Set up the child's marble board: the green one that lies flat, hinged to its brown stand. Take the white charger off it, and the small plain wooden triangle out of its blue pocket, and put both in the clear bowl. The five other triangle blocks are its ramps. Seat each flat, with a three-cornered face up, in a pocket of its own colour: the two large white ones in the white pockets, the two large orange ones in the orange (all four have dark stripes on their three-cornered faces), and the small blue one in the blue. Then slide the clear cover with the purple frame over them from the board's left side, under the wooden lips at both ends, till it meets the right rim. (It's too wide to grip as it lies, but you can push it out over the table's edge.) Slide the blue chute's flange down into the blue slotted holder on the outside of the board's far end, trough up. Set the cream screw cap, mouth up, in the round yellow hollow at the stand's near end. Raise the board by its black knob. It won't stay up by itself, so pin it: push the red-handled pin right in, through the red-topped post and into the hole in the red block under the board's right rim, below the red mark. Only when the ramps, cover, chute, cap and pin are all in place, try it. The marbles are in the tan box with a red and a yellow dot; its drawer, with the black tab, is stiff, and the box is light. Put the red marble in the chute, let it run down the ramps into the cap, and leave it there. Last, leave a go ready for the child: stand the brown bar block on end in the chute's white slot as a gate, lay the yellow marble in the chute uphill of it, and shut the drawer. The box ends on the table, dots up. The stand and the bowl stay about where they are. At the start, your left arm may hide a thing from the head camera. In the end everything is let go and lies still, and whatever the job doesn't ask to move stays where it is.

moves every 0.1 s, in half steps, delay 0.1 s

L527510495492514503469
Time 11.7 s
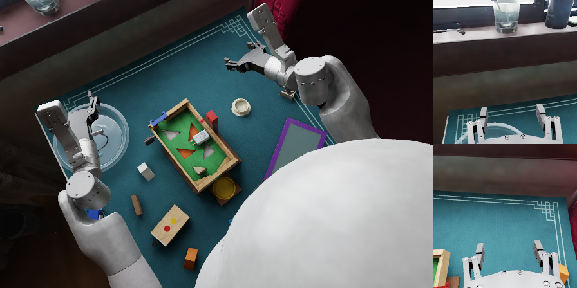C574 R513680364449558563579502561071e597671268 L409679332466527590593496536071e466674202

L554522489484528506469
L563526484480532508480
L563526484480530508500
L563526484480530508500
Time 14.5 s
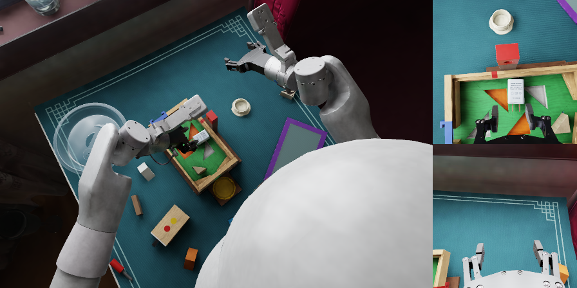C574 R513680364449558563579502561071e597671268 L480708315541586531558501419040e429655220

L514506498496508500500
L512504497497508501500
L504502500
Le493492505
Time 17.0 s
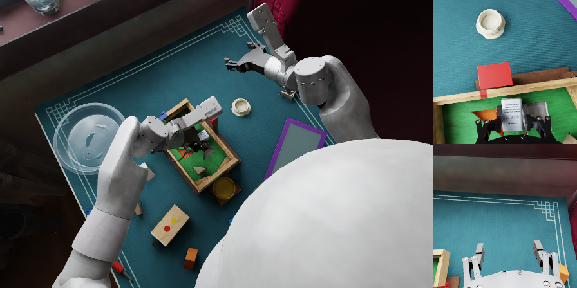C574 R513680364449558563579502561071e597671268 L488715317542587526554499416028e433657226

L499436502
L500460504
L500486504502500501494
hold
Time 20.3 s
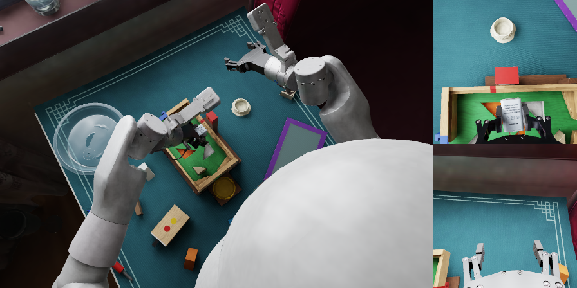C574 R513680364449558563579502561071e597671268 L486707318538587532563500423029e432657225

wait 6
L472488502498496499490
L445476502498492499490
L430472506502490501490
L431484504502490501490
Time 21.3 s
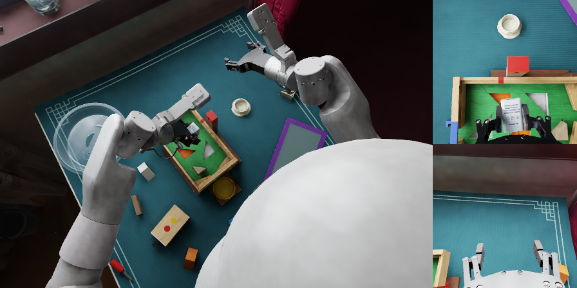C574 R513680364449558563579502561071e597671268 L480703319538587532566499425029e429655223

L428494502500490500490
L428498502500490500490
L427504504499490502490
L428510502500490500490
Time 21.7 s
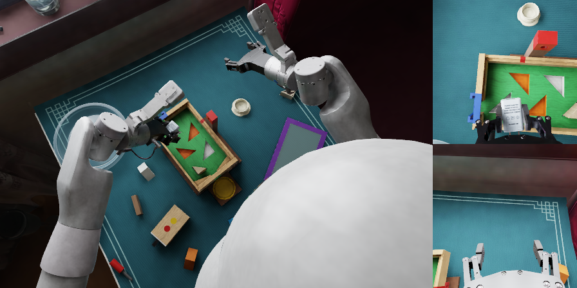C574 R513680364449558563579502561071e597671268 L465702319536587535571500429029e425652219

L428510502500488500490
L427516500497488501490
L428518501498490499490
L428516501500490500490
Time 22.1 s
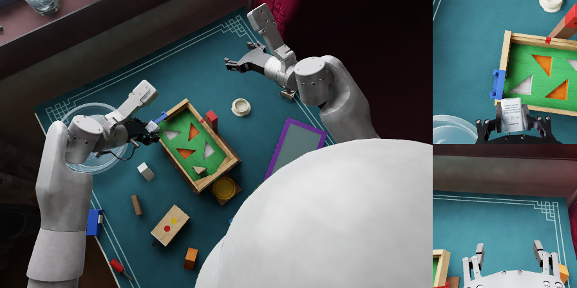C574 R513680364449558563579502561071e597671268 L451704320533587538576499435029e423650217

L428518501500490500490
L428520501500490500490
L428520501499488502490e487486498
L432526502499490502490e490486502
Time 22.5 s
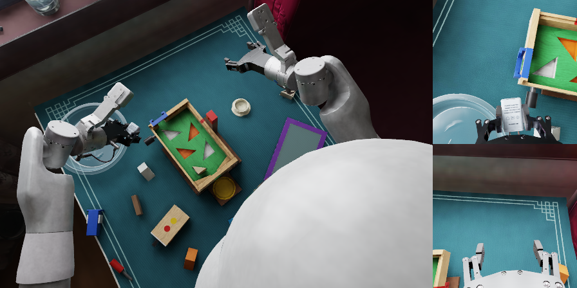C574 R513680364449558563579502561071e597671268 L437707320531586540580499440029e422649215

L431534500497492501490
L436534500498490499490
L444540501500490500490
L453542501500492500490
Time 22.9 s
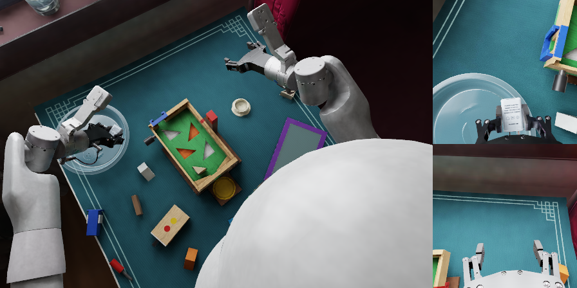C574 R513680364449558563579502561071e597671268 L423713321528587542584499446028e421647216

L462540499
L468530502500496500490
L482528500
L494528499
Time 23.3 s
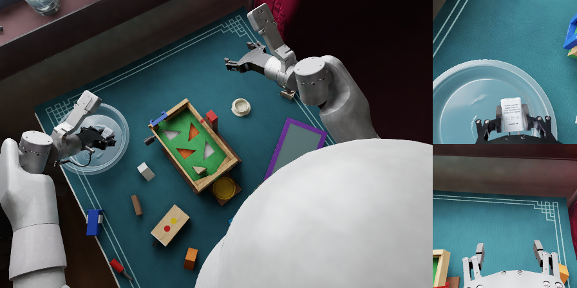C574 R513680364449558563579502561071e597671268 L416720321527586543586499449028e422648219

L498526499
L499524497
L499522497
L499522497
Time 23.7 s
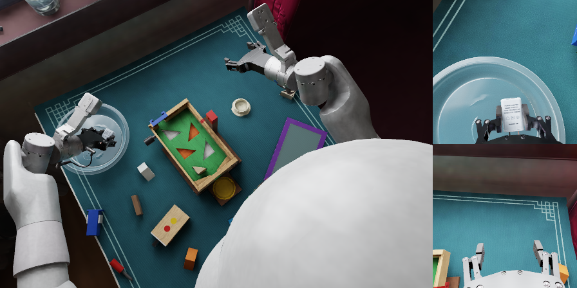C574 R513680364449558563579502561071e597671268 L415724321526586543586499449028e423649220

L500522496
L498520495
L500516496
L502512496
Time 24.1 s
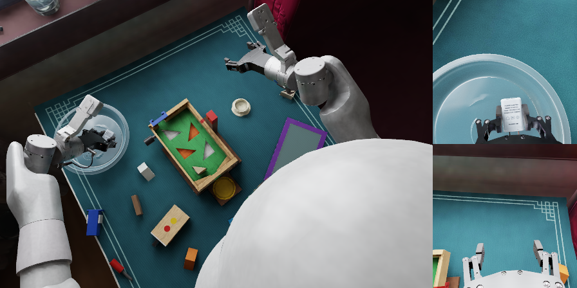C574 R513680364449558563579502561071e597671268 L414727321526586543586499449028e423649221

L502508496
L500506496
L500506496
L500506496
L500506496
L500506496
L499504497
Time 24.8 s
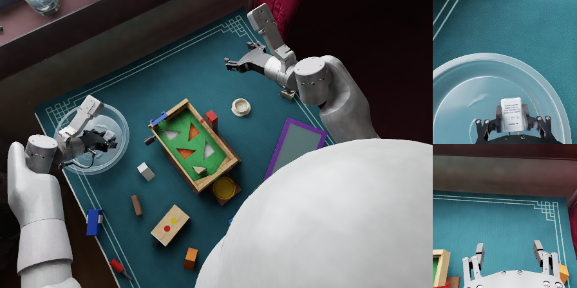C574 R513680364449558563579502561071e597671268 L415727321526586543586499449028e423649221

hold
hold
hold
L500500500500498500515
L500500500500498500515
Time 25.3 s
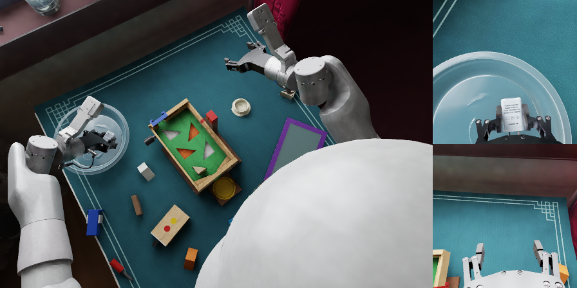C574 R513680364449558563579502561071e597671268 L414728321526587543586499449031e424649221

L502498501500500500511
hold
hold
hold
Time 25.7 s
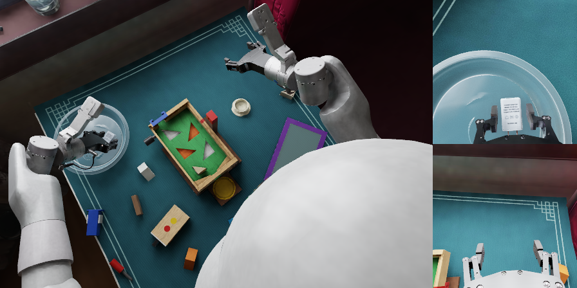C574 R513680364449558563579502561071e597671268 L414728321526587543586499449042e423649221

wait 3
L499478502
L499456502
L518444495502510501487
L538446485501520503487
L555466478498526504492
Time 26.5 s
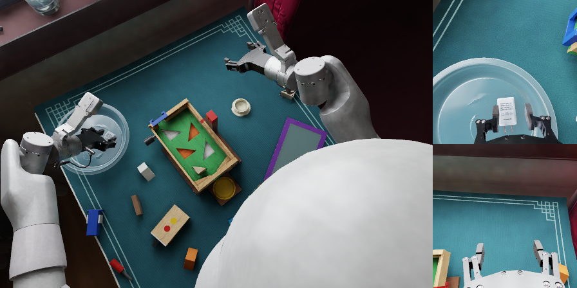C574 R513680364449558563579502561071e597671268 L417719320528587541584499445034e421647218

L563484475498530504500
L545494482499522502500
L545496480499522502500
L558494473499530502500
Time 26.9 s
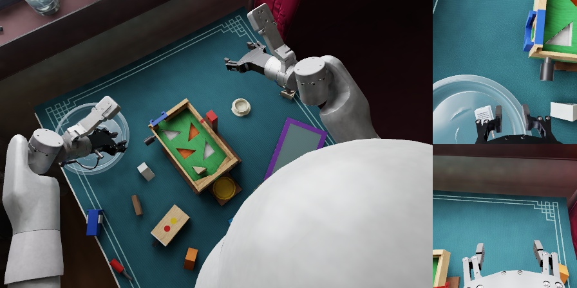C574 R513680364449558563579502561071e597671268 L428715316533588535572501431030e419645215

L548496479499524502500e488484497
L545496480499522502500e487480500
L554492475498528504500
L545494482499522502500
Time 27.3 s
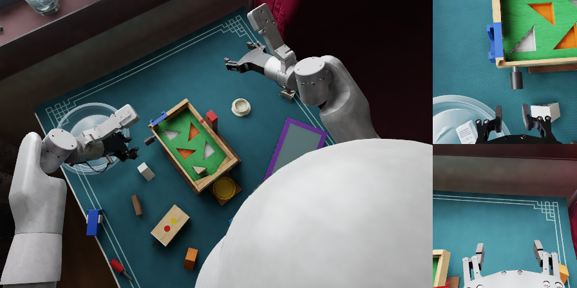C574 R513680364449558563579502561071e597671268 L439714311538588528558501419030e417643214

L545492482499522502500
L557492474498530504500
L546494483499524502500e488480510
L548492483499522502500e488476512
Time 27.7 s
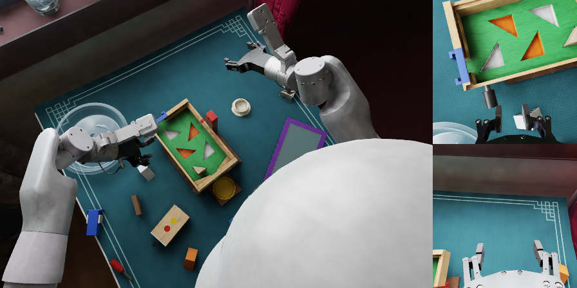C574 R513680364449558563579502561071e597671268 L449713306541589520542500409030e417642215

L553490477500528504500
L545492480499524502500
L547494481499524502500
L558492477501528503500e493478523
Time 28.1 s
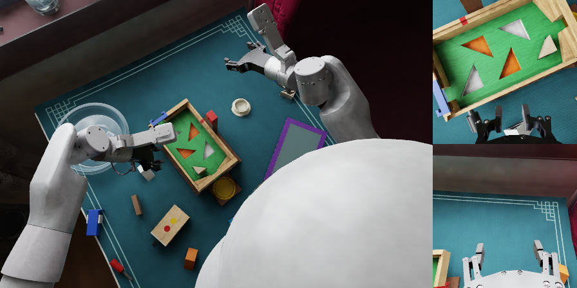C574 R513680364449558563579502561071e597671268 L459711302542590512526500404030e415639218

L549492482500522500500e489474522
L539492484499522502500
L546492483499524502500
L549492482499524502500
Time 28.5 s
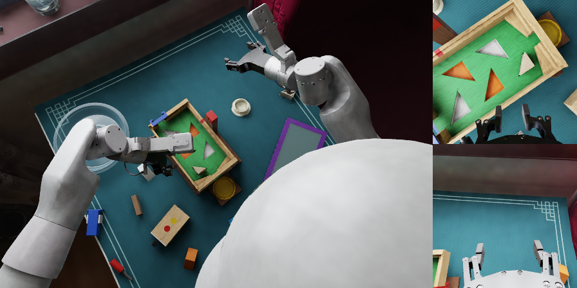C574 R513680364449558563579502561071e597671268 L469710297542591504509500400030e414635222

L527496491501514503500e495476520
L521496493502510501500e492470521
L518496491499512502500
L522496491499512502500
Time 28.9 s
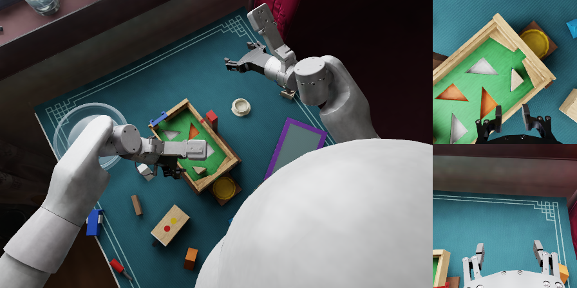C574 R513680364449558563579502561071e597671268 L475709295542591499499500400030e414632226

L521498493500510500500
L517498493500508500500e497478516
L514498494500508500500e495472520
L511496496501508503500
